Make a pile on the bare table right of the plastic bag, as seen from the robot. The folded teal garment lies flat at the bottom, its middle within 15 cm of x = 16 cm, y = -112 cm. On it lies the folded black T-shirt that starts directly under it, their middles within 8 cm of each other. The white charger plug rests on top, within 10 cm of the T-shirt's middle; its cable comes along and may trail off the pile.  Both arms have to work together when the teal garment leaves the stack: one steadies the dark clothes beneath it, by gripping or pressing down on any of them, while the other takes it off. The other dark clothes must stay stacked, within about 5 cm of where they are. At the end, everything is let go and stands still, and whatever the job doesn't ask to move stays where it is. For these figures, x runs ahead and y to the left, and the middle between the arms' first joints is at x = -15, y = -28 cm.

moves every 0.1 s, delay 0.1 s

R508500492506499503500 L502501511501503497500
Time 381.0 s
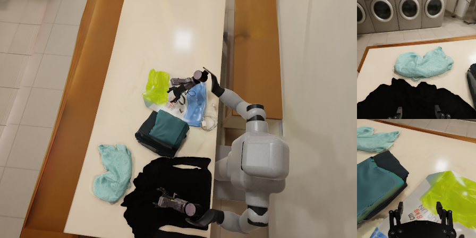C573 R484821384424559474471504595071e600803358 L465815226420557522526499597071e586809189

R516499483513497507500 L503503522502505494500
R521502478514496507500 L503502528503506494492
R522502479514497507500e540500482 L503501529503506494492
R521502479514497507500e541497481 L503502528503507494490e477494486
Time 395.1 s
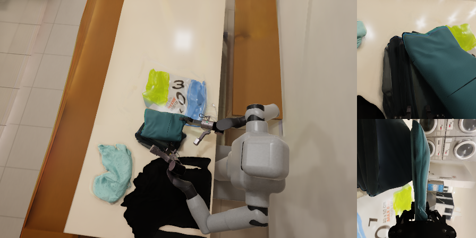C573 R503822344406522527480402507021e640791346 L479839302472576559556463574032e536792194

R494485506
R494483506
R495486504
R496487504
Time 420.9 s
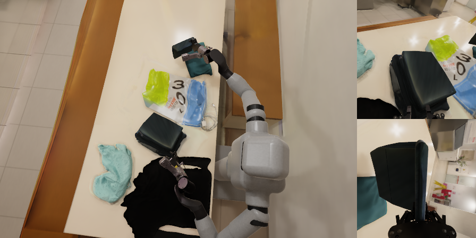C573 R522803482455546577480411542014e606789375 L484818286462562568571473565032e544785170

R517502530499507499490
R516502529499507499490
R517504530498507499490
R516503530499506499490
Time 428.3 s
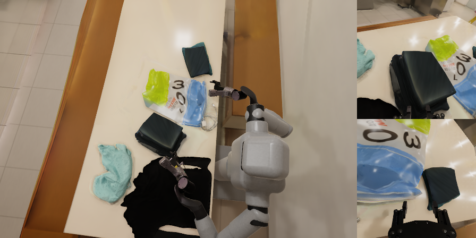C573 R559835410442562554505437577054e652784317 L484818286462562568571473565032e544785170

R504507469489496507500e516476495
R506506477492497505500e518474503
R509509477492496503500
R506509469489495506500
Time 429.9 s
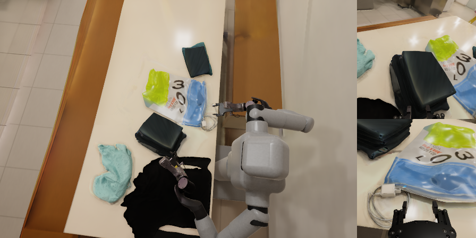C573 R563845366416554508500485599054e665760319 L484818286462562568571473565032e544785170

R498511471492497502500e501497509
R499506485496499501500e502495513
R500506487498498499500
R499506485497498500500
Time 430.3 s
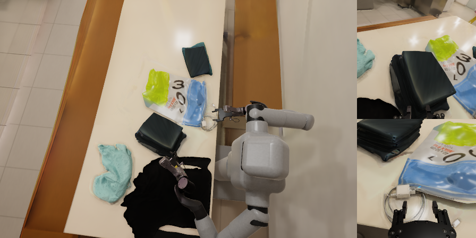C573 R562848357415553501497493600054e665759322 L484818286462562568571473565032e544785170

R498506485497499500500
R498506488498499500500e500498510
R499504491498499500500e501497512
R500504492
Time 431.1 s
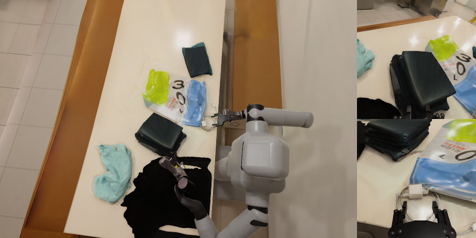C573 R561851349415552496495499600054e665759325 L484818286462562568571473565032e544785170

R500502496e501497511
R501501498
hold
hold
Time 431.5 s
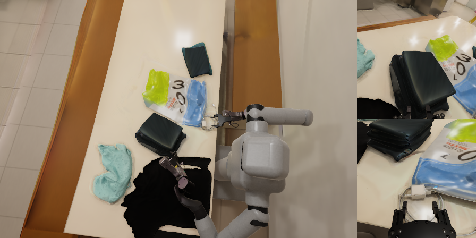C573 R561852348415552495494500600054e665759327 L484818286462562568571473565032e544785170

hold
R494509500500498499500
R488517500500496498500
R483517499500495499500
R483515499499496500500
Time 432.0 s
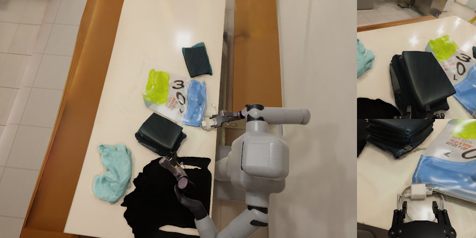C573 R558856348416554492491500600054e664763330 L484818286462562568571473565032e544785170

R484512499
R485509498
R489506498
R492504499
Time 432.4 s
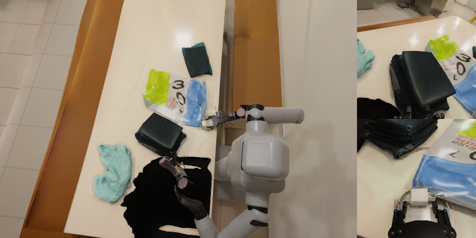C573 R552861348416554490488501599054e661770333 L484818286462562568571473565032e544785170

R496503500501500500460
R498501500501500500460
R500500500500500500460
R500500500500500500461
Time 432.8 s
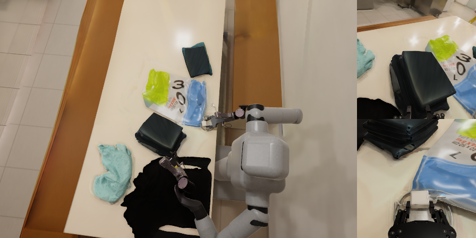C573 R551861348416554490488500599040e660771333 L484818286462562568571473565032e544785170

R500500500500500500461
R500500500500500500461
R508497499
R516493499
R515484503
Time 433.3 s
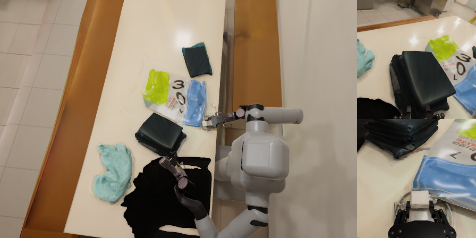C573 R553861347416553490488500599040e661769332 L484818286462562568571473565032e544785170

R511477506
R507471509
R505469510
R502481506
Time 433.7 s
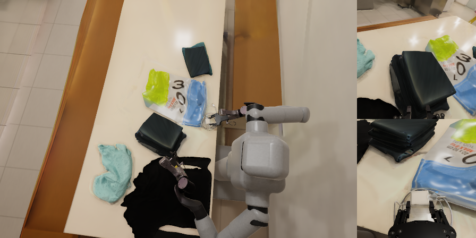C573 R556851350416553490489501599040e664761332 L484818286462562568571473565032e544785170

R501494502e501498495
Re500502495
hold
hold
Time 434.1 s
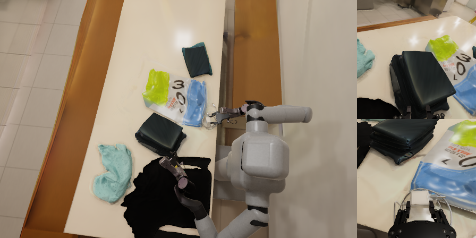C573 R557848350416554490488500599040e665759331 L484818286462562568571473565032e544785170

hold
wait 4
R501495514500504500490
R502490528500507500490
R503490533500508500490
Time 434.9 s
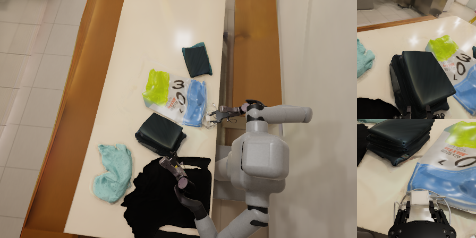C573 R557846355416553493492500600040e665759330 L484818286462562568571473565032e544785170

R503490533500508500490e500502492
R503490534501508500490e500504491
R502489533501508500490
R500491533500509500490
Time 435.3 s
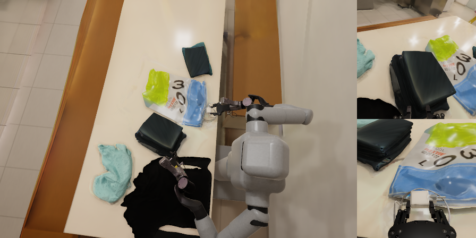C573 R558842368415553503504500600040e665759329 L484818286462562568571473565032e544785170

R498492535500510500490
R498493533501509500490
R496495533501509500490e496514498
R494497536500511500490e494518498
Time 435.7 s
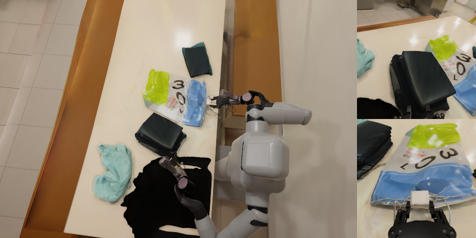C573 R557839382417554514517500598040e664761329 L484818286462562568571473565032e544785170

R493496535500511501490
R493497533501511500490
R492498535501512500490
R491498533500511501490
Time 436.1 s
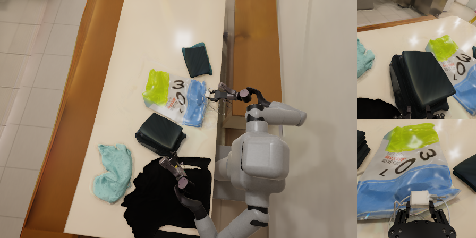C573 R555838396421554528534500594040e662768330 L484818286462562568571473565032e544785170

R491498533500511501490
R491498535501512500490
R491498533501511500490
R490498533500510501490
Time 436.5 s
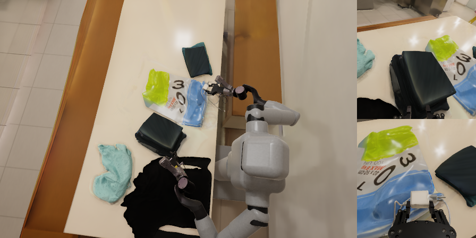C573 R553838410427554542550500587040e657776333 L484818286462562568571473565032e544785170

R491498536500511501490
R491497534501511500490
R490497533501511500490
R490498535500512501490
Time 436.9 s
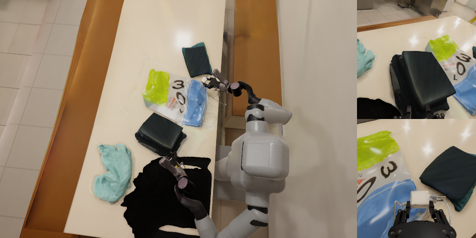C573 R550838424435554553563500578040e651784337 L484818286462562568571473565032e544785170

R491498534500511501490
R490498534501511501490
R490498535501512501490
R490499532500510501490
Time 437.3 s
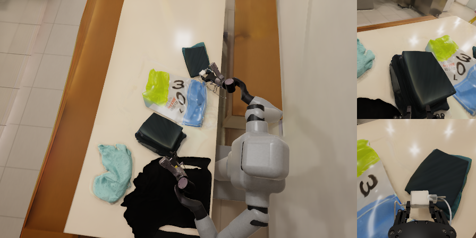C573 R547838438445554564576500565040e642792342 L484818286462562568571473565032e544785170

R490503532500509500490
R491506534500509500490e468516514
R490506528500507501490e471514511
R491509528500507501490
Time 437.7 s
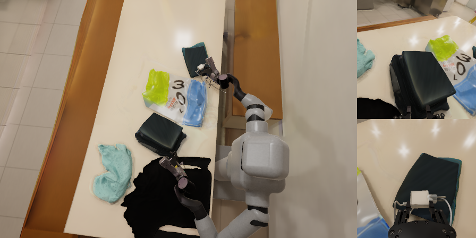C573 R544840451454554570584500555040e630798348 L484818286462562568571473565032e544785170

R491514531500507500490
R492513526500505500490
R491512524500504500490
R490514527500504500490
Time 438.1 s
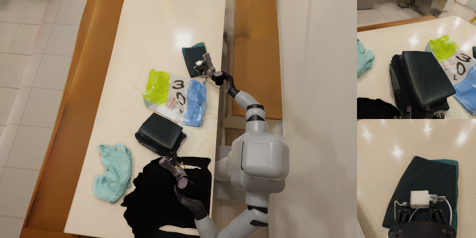C573 R542845462460554574588501547040e620800353 L484818286462562568571473565032e544785170

R488513525
R488510521
R493508512
R497507506
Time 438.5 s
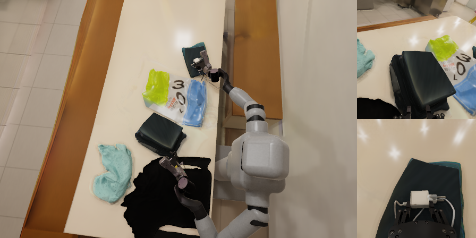C573 R538850471462554575589501545040e612800360 L484818286462562568571473565032e544785170

R499505502501499499518
R499501501501499499518
R499500501500500500515
hold
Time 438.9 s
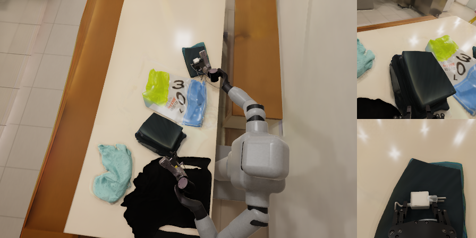C573 R537852472462553575589500545055e611800360 L484818286462562568571473565032e544785170

hold
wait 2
R504491492
R508483485
R511476483
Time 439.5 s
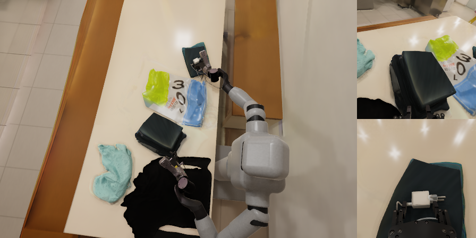C573 R537849470462554575589500545057e612800359 L484818286462562568571473565032e544785170

R511472483
R510465485
R509462486
R509460486e508503487
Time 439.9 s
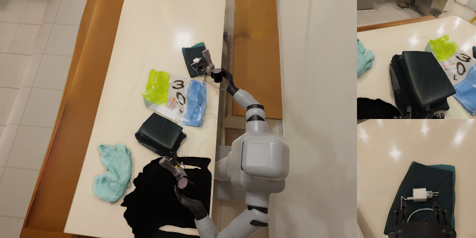C573 R541837463462554575589500545057e619800354 L484818286462562568571473565032e544785170

R509460486e505504487
R506476492
R503492499
R502501500
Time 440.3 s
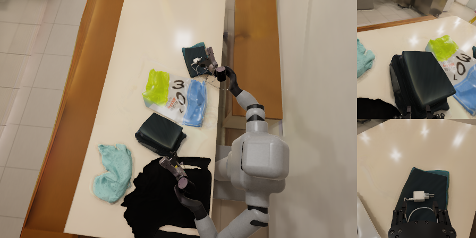C573 R543824459461553575589500545057e622801351 L484818286462562568571473565032e544785170

R502501500
hold
hold
hold
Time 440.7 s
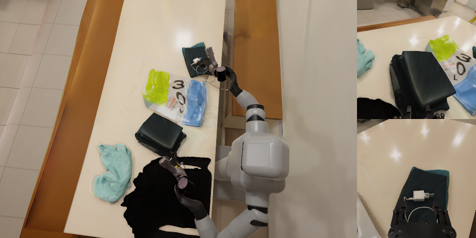C573 R543824459462553575589500545057e622801351 L484818286462562568571473565032e544785170

hold
hold
hold
hold
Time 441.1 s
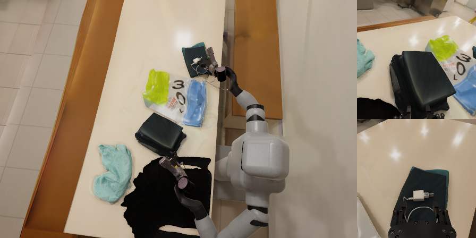C573 R544825459462553575589500545057e622801351 L484818286462562568571473565032e544785170

hold
hold
hold
hold
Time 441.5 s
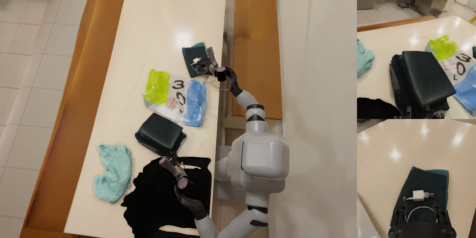C573 R544825459462553575589500545057e622801351 L484818286462562568571473565032e544785170

done
